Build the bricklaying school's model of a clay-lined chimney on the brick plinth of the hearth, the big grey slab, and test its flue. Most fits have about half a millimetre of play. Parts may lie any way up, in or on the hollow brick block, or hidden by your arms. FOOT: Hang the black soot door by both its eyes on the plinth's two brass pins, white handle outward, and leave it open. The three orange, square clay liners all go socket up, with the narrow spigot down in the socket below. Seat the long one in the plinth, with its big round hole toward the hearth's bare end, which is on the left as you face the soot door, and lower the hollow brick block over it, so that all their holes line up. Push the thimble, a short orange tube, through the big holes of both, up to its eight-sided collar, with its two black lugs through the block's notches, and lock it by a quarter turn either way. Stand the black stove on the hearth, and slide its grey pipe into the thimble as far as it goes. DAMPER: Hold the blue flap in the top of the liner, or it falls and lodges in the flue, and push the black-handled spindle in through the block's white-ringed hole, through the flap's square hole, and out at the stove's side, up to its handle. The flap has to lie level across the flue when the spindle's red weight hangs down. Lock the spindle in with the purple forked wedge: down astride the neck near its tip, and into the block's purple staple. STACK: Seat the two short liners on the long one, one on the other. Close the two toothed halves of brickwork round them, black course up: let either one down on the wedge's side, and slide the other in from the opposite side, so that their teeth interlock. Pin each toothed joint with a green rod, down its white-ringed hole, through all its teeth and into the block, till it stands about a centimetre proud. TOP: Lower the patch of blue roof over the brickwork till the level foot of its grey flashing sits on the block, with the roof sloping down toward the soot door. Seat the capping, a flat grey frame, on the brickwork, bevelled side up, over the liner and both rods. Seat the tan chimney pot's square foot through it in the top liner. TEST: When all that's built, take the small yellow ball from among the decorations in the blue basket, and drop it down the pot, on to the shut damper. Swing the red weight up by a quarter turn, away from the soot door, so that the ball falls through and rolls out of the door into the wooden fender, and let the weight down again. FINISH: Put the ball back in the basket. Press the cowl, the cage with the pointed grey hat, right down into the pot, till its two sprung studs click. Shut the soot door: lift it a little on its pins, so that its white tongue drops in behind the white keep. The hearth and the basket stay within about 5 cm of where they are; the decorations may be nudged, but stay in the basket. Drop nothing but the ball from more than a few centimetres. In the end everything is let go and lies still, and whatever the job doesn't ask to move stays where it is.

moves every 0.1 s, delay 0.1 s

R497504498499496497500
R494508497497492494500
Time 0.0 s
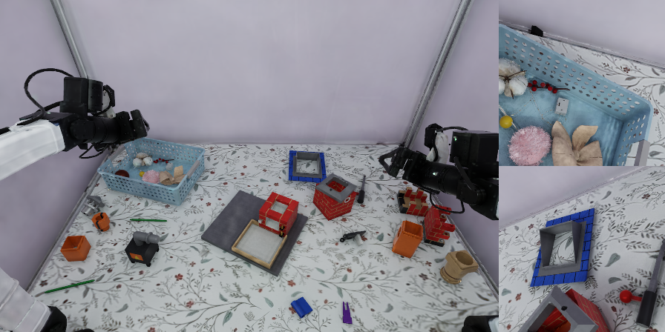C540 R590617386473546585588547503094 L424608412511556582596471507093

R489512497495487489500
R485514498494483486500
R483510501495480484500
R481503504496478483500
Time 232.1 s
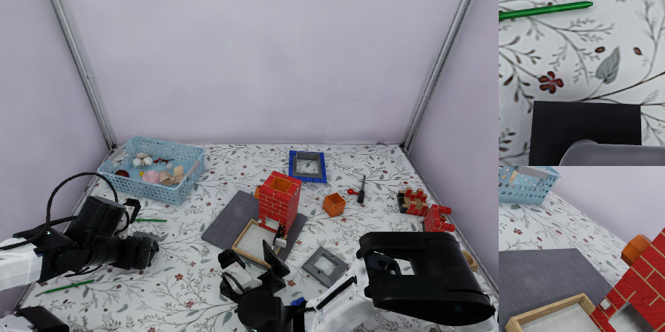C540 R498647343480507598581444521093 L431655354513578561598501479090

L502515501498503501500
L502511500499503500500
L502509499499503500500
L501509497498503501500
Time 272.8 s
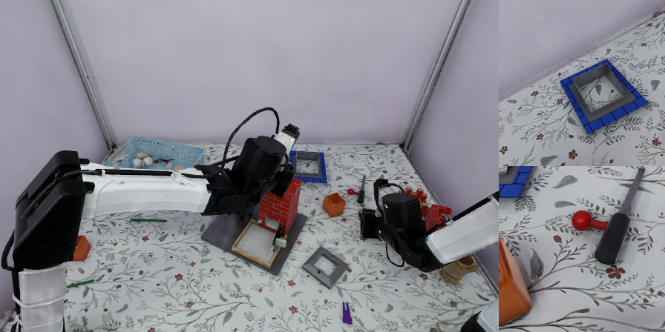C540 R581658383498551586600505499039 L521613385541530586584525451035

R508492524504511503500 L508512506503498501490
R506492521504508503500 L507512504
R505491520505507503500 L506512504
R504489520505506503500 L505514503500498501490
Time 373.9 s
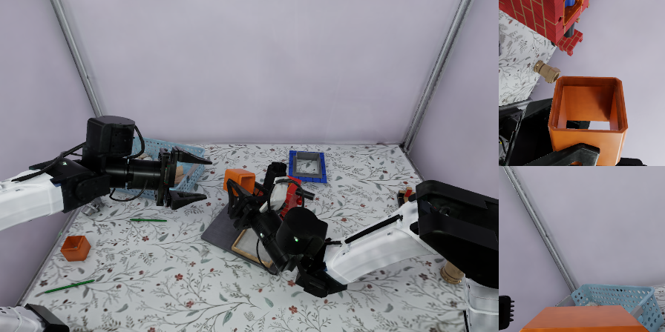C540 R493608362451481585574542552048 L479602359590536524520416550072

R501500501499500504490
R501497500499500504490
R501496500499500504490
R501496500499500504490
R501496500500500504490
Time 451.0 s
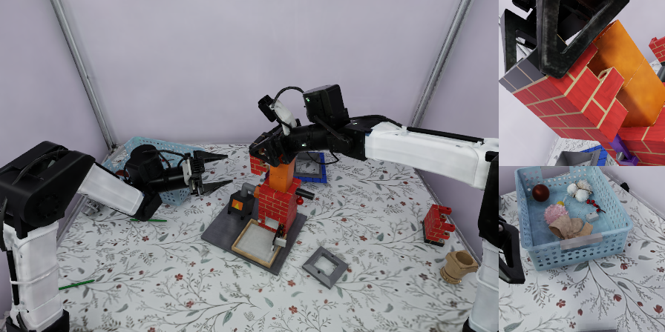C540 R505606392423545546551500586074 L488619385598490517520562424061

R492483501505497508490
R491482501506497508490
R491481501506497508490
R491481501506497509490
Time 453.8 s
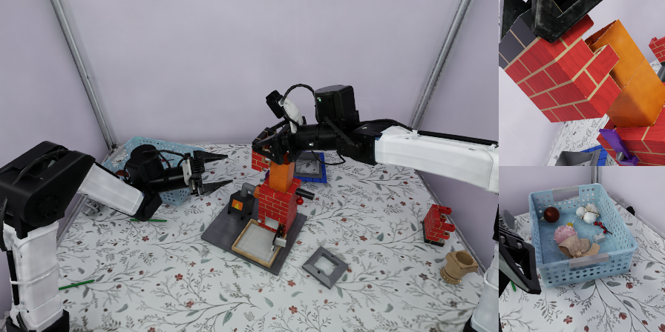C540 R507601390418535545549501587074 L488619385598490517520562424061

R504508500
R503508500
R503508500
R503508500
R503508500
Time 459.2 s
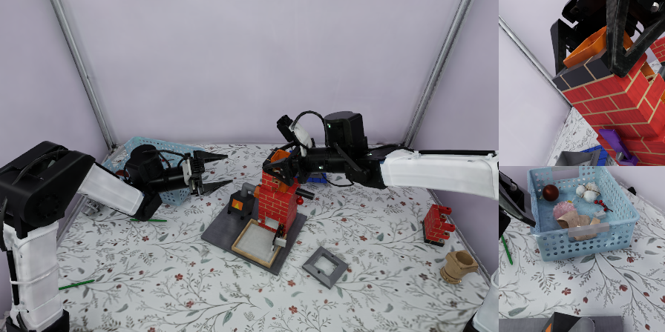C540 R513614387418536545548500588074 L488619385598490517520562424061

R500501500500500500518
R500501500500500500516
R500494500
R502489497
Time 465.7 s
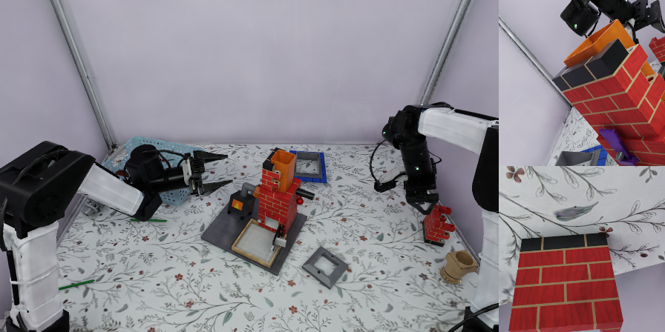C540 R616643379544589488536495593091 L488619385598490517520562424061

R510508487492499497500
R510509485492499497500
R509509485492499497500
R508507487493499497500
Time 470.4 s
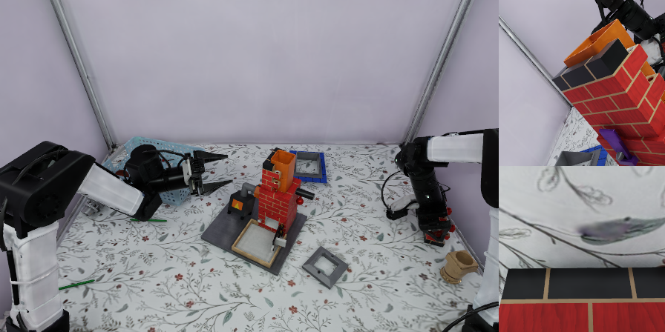C540 R627661372546587481535502594091 L488619385598490517520562424061

R500498501
R500498500
R500498500
R500498500
R500498500
R500498500
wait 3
R500498500500500500469
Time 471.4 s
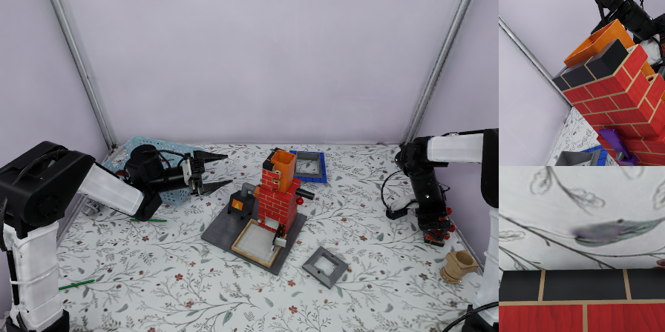C540 R627661372546587482535501594091 L488619385598490517520562424061

R500498500500500500469
R500499500500500500481
R500499499500500500487
R500499499500500500487
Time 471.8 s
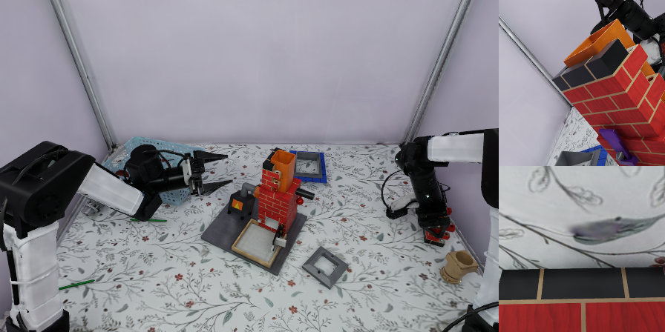C540 R627661372546587482535501594074 L488619385598490517520562424061

R500499499500500500487
R500496496498500500490
R499493492496500500490
R496488492496500503490
R493483493496500505490
R486478498500499511490
R480476504503499517490
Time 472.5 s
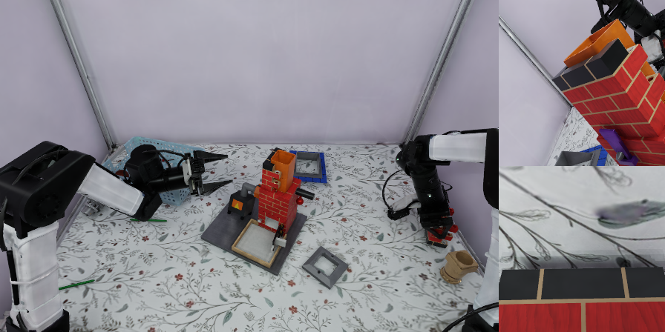C540 R627658370545587480534504594074 L488619385598490517520562424061

R474476506506499523490
R471477506508499527490
R468481505509498529490
R465482505510497530490
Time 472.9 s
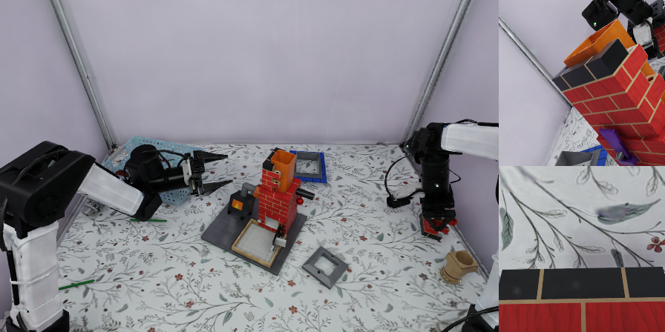C540 R622651371529595486533503594074 L488619385598490517520562424061

R463485506510497531490
R462488506510497532490
R462493505510497532490
R462496505510496532490
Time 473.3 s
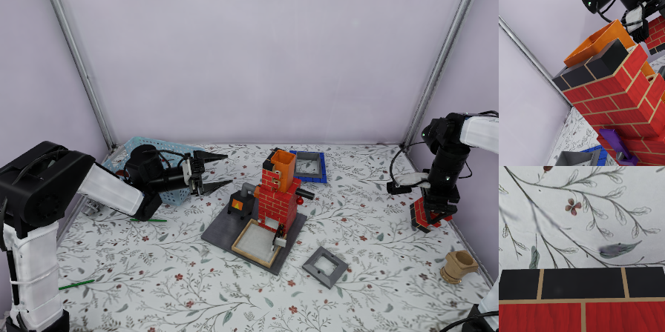C540 R615646372505600497531502595074 L488619385598490517520562424061

R461497508512496533490
R461496511513496533490
R461497514514496533490
R461497514515496533490
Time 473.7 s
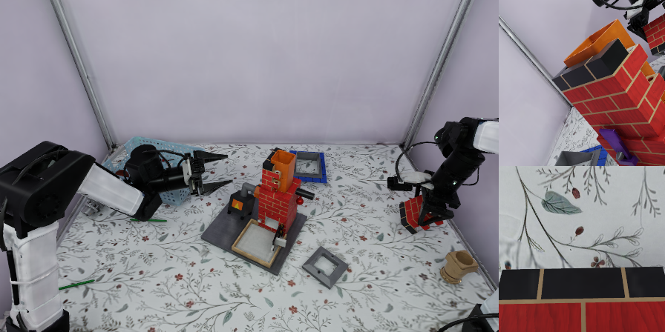C540 R608645370480598503530503595074 L488619385598490517520562424061

R461499515516496533490
R461499515517496534490
R463499516517496534490
R463499516518496534490
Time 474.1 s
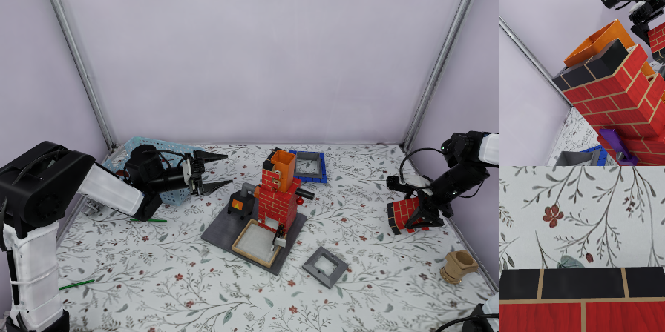C540 R600648370456589511528502596074 L488619385598490517520562424061

R465501516518496533490
R466503515518495533490
R469505514516496532490
R471509512514496531490
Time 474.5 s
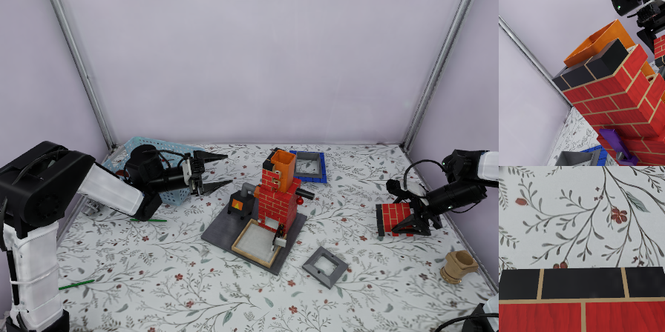C540 R593651370436574519526498596074 L488619385598490517520562424061

R474516508510497528490
R478517505508497524490
R483510506507498519490
R488507506506499515490
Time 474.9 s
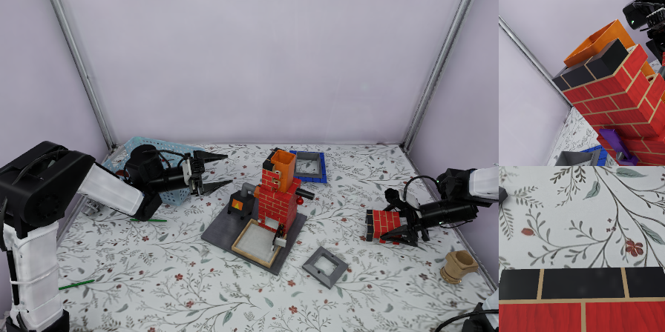C540 R587658369423561521525498597074 L488619385598490517520562424061

R490506506504499513490
R491508504502499512490
R491508502501499511490
R491507501501499511490
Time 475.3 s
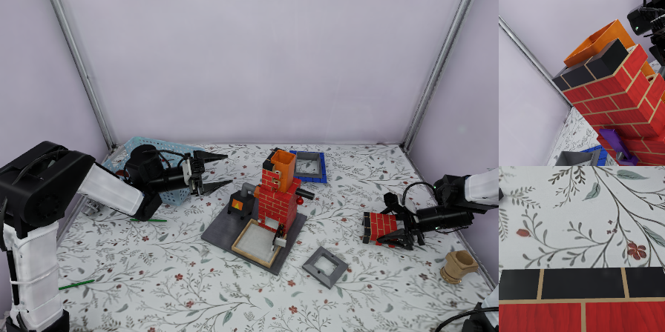C540 R586661370421557522525497597074 L488619385598490517520562424061

R492505500501499511490
R492506501500500511490
R492504501500500510490
R491503500500500510490
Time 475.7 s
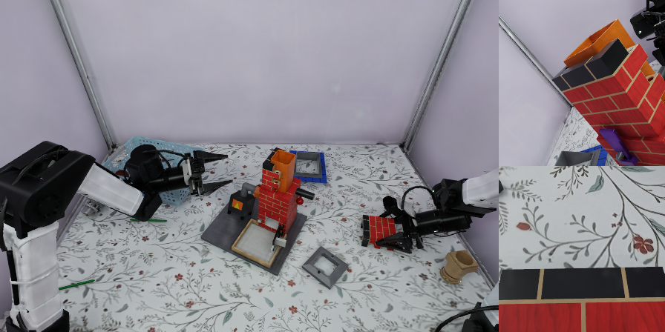C540 R586664369420556522525497597074 L488619385598490517520562424061

R492504499499499509490
R492504499498499509490
R492504499498500508490
R493504500499500508490
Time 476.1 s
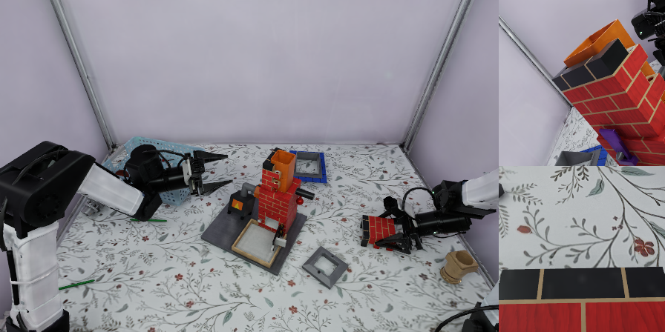C540 R586664369419554522525497597074 L488619385598490517520562424061

R493504500499500507490
R493504500499499507490
R493504500498499507490
R494503500498500506490
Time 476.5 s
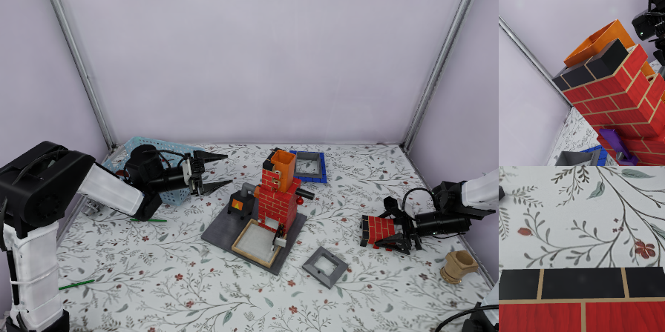C540 R585664369418553522525498597074 L488619385598490517520562424061

R497502501499500503490
hold
hold
hold
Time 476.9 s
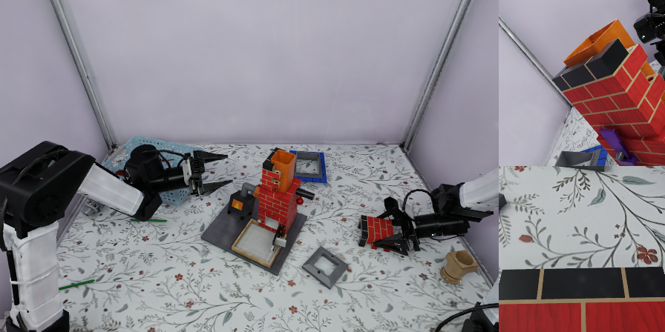C540 R585664369416549522525499597074 L488619385598490517520562424061

R500501500499500500514 L502501501496497502500
R500501500499500500514 L504501503492495503500
R500500500500500500513 L506491497489492504500
R501497501 L506477493488489505500
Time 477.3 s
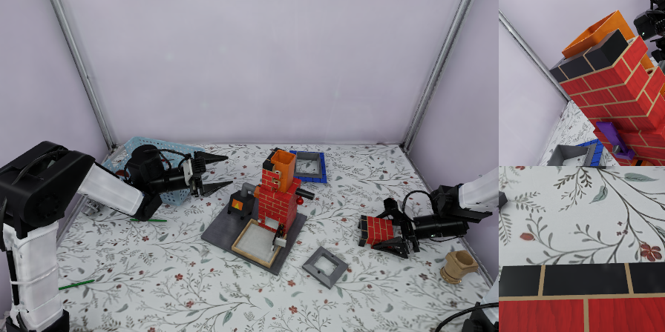C540 R585665369416549522525500597086 L488621385598493519520559421061

R502494497501499499500 L506462483491487504500
R502494492499498500500 L504458479493486503500
R503493489499497500500 L501469481493486503500
R507490487498497500500 L500478481492485503500
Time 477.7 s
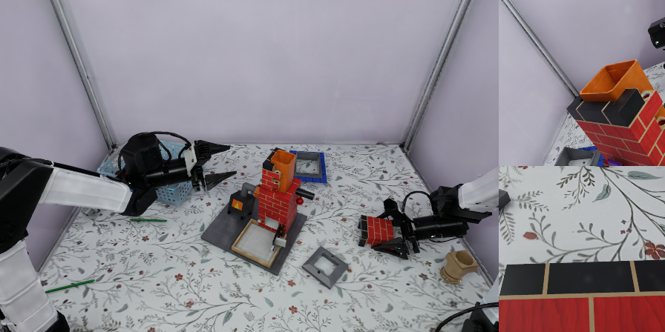C540 R584666368415549520524502597087 L491607379596495528526556421061

R512487488498497499500 L499482481493484503500
R516485489498498499500 L499483480494484502500
R520480491496500497500 L501478477497482499500
R521475492495501495500 L503478477499480496500
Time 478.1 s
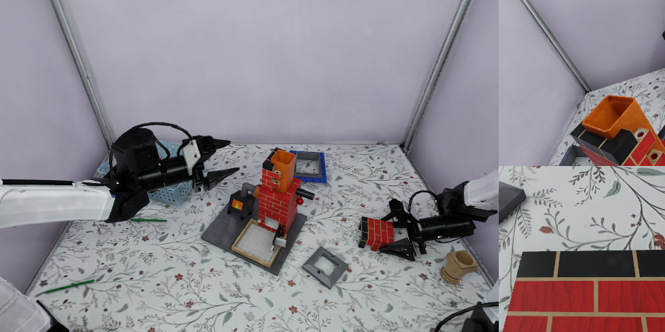C540 R587664366415549518524505597087 L492598371592497539534555423061

R517466493493501491500 L510493479499481495500
R512457494492501487500 L514504484499481494500
R506453493491500483500 L515520492498482495500
R503453491490501481500 L516526497499484495500
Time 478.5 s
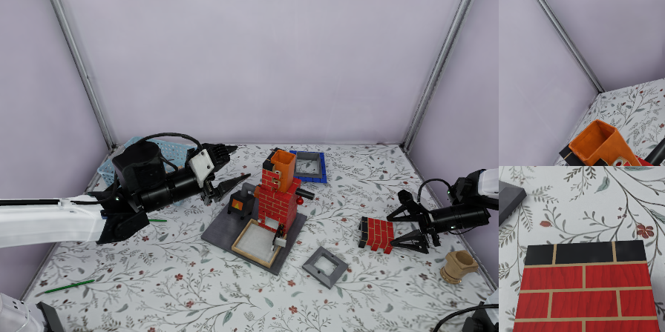C540 R593656366420557518526507596087 L498596361587495549544554428061

R499463489490501484500 L513523501500486495500
R499468489490501483500 L510524501500489495500
R500471490490502482500 L509522499501490495500
R501469493492501481500 L509524496500492495500
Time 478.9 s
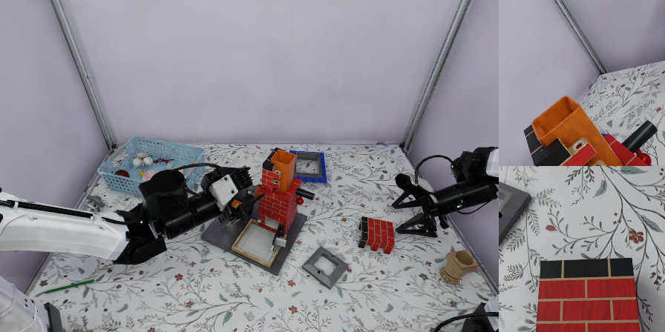C540 R592644366430570514527507596087 L504608360582498557549553431061

R500467495494501480500 L510530493499494497500
R501468496495502479500 L508531492499496498500
R501473495495502479500 L505527493499496498500
R501476496495502477500 L504522493499497499500
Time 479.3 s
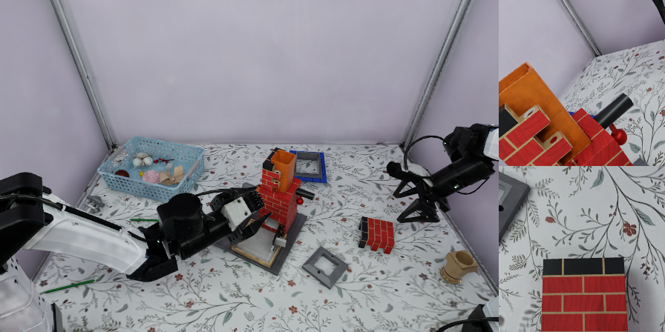C540 R591636368444582511527506596087 L508621357580503560550554432061

R501478497496503474500 L503519492499498499500
R500483499496503472505 L501508495
R500489500496503471505 L500502497500499497500
R501498500495504471500 L499496499500499496500
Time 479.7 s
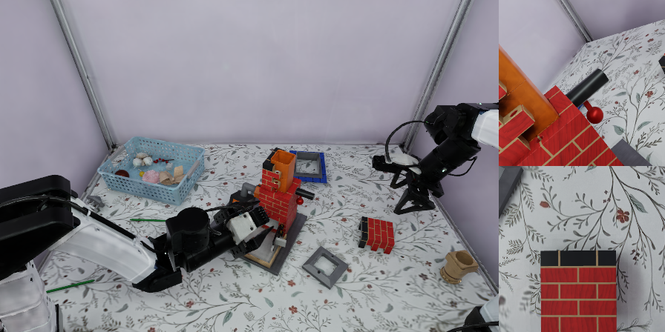C540 R587630369463593509526502596090 L509628355579507561548555431061

R503506501493504471500 L499494499501499496500
R502513501493504471500 L499495499500499496500
R502515502494503472500 L499495499500499496500
R503514501495503474500 L499496499500499497500
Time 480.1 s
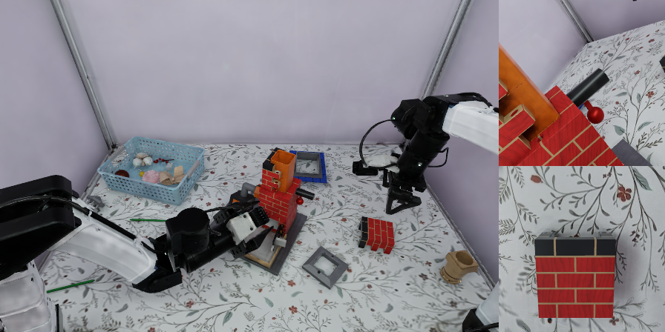C540 R584632370487599503526501597091 L509628355579506561549554432061

R503513501496503476500 L499498499
R504513502496502478500
R504513502497502479500
R502513504498501482500
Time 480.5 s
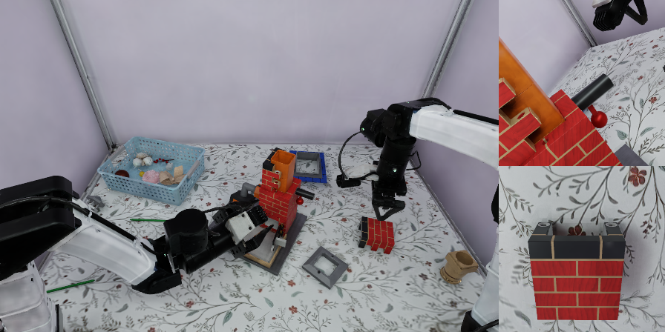C540 R581638371506600497526501597092 L509627355579504562551553432061

R502512505500500485500
R503509506501500488500
R504507505502500491500
R505506505502499493500
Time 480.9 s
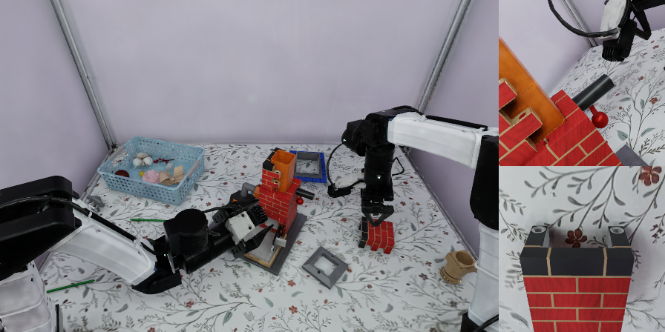C540 R579644371518598494526501597092 L509627355579503562551553432061

R504506505502499494500
R504508504501499495500
R505507502500499495500
R507507499500499495500
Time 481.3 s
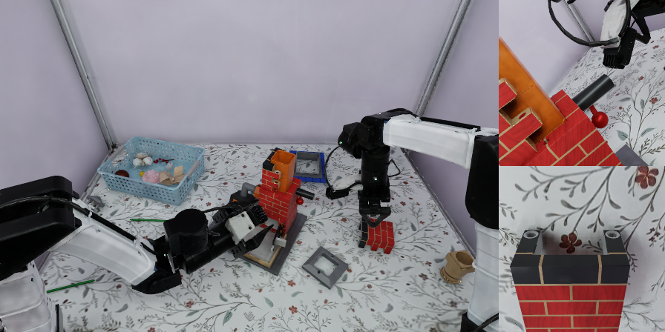C540 R579646372520598495525500597092 L509627355579503562551553432061

R509506497499499495500
R510507495499499495500
R509504497499499495500
R508503498500499495500
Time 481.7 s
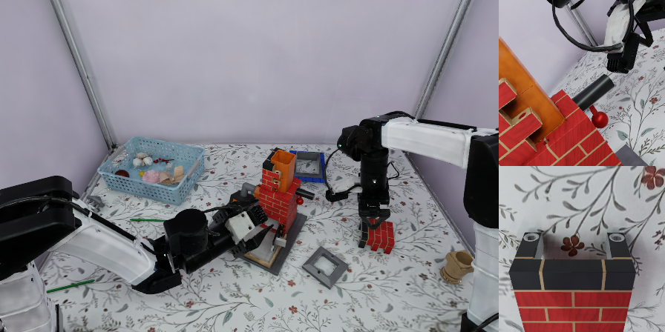C540 R579647371521598493525501597092 L509627355579503562551553432061

R507500499500499496500
R507500499500499496500
R507500499500499496500
R507500499500499496500
R507501499500499496500
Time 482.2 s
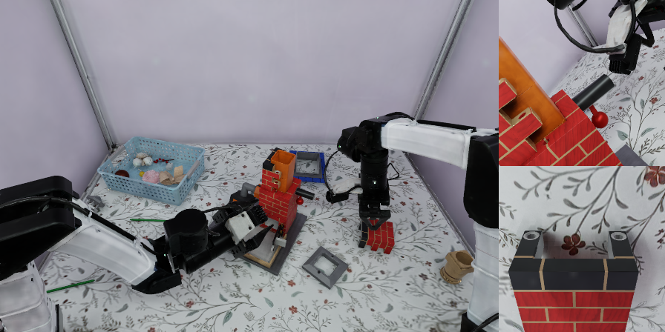C540 R580648371522597493525501597092 L509627355579503562551553432061

R505501499
R503500499
hold
hold
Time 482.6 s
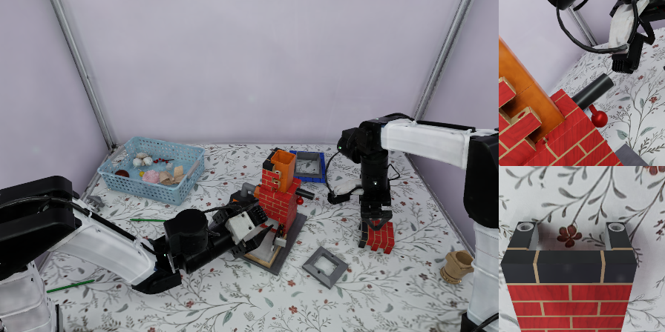C540 R581648371525597494525500597092 L509627355579504562551553432061

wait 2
R499504502502501501500
R498509505504503502500
R501517503503504502500
R504522501503504502500
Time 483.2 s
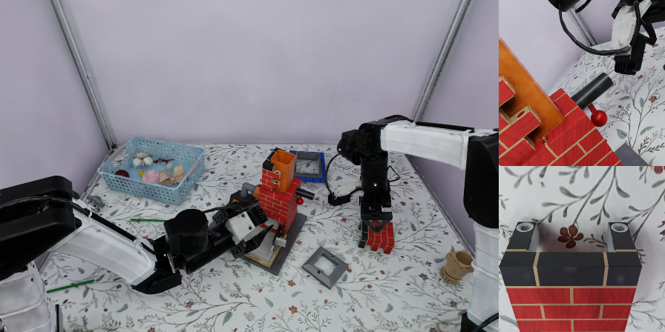C540 R581650371525597493525500597092 L509627355579504562551553432061

R505523501503504502500
R504522501503503502500
R503519506504503502500
R504517508505503502500
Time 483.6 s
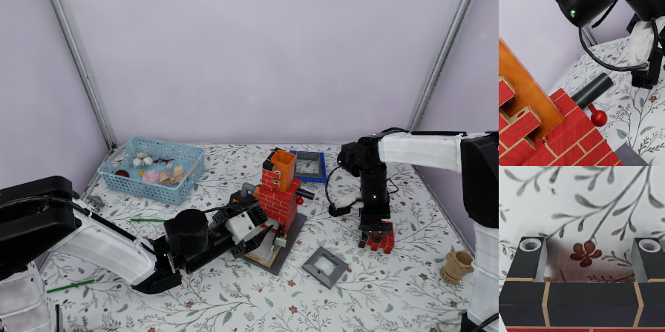C540 R583657368526596492526502597092 L509627355579504562551553432061

R503513508504502502500
R503512506503502502500
R503510505502502501500
R504511503
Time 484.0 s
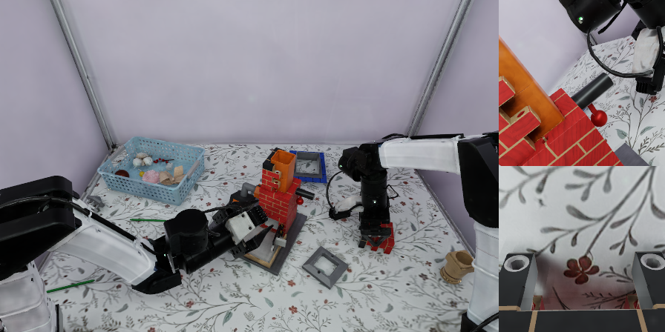C540 R583661368525597493527500596092 L509627355579504562551553432061

R505511502
R504509502
R504508502500501501500
R504507501500501500500
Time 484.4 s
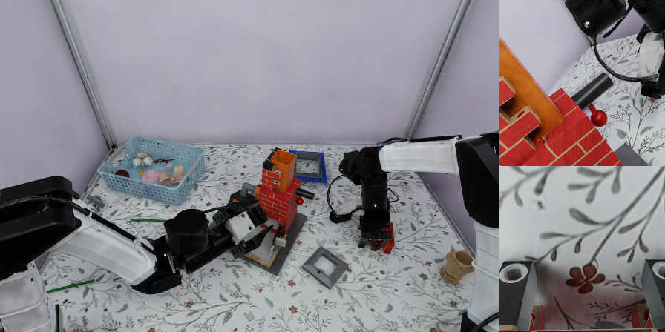C540 R584663367525597493527500596092 L509627355579504562551553432061

R504507501
R504506500
R503504502
R503503503
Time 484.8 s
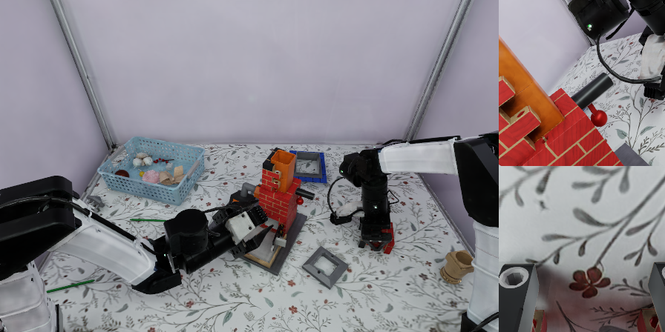C540 R585664367525596492527501596092 L509627355579504562551553432061

R502502503
R502502504
R502502503
R502502502
hold
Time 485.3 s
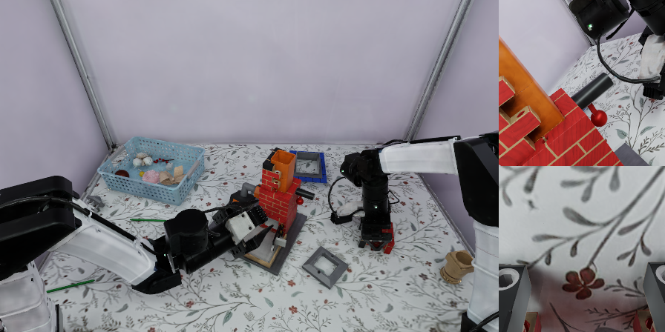C540 R585665367525597492528500596092 L509627355579504562551553432061

hold
hold
R500500499499500500469
R500500499499500500469
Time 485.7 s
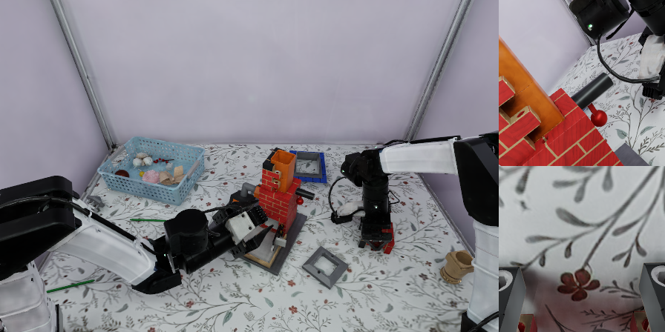C540 R585665368525597493528500596086 L509627355579504562551553432061

R500500499499500500480
R500500499499500500488
R500500499499500500487
R500500499499500500487
R501496495498500500490
R502493492496500499490
R500487491496500500490
R498480491496500502490
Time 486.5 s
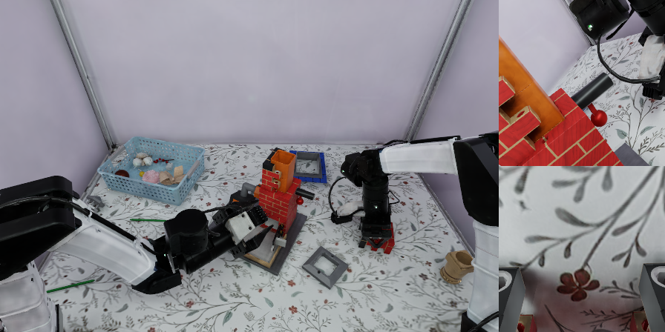C540 R585665367525596492528500596074 L509627355579504562551553432061

R492473496499501506490
R486466502502501511490
R481461506507502515490
R478455507510502519490
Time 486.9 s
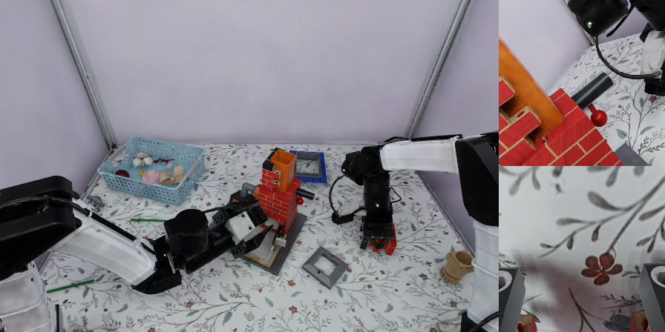C540 R585662366523597488529505596074 L509627355579504562551553432061

R475452506511502521490
R474451506512502522490
R473452506511503522490
R472452506511503523490
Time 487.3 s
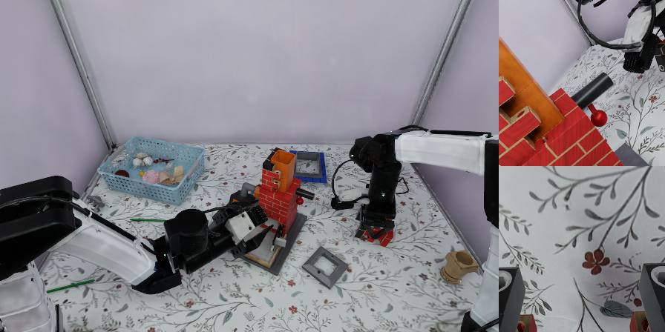C540 R580653367508600495531503595074 L509627355579504562551553432061

R470450507512503524490
R469448508513503525490
R467446509514504526490
R465443511515505528490
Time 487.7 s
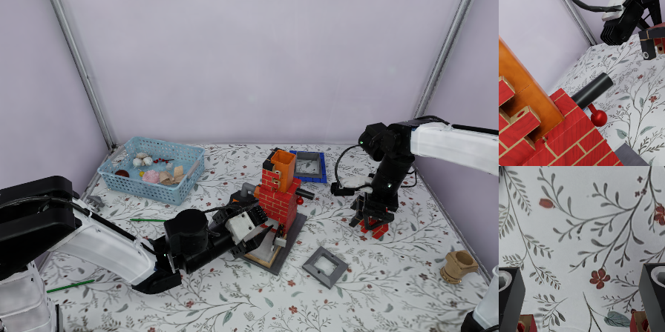C540 R574644367490600501532502595074 L509627355579504562551553432061

R463441512516505530490
R461438516518506531490
R460435518519506533490
R459434519520505534490
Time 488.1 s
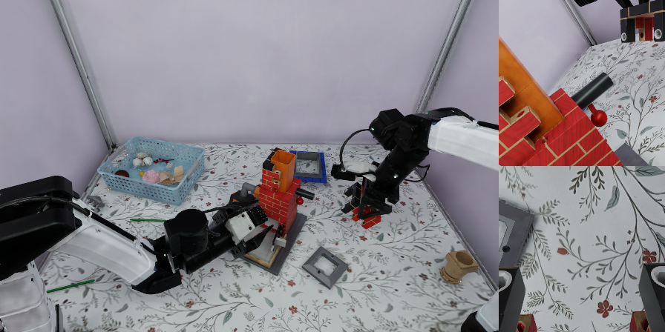C540 R567634368471595510536501593074 L509627355579504562551553432061

R459435517520505534490
R459437516521504534490
R460442512520503534490
R460445511519502534490
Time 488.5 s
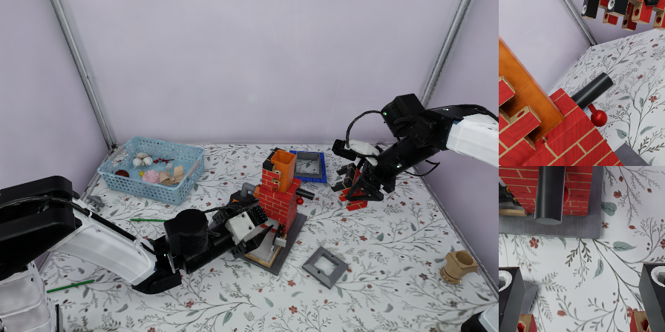C540 R559622372450583525542497591074 L509627355579504562551553432061

R462447511519501533490
R463447510520501533490
R464449508521500532490
R465449506521499531490
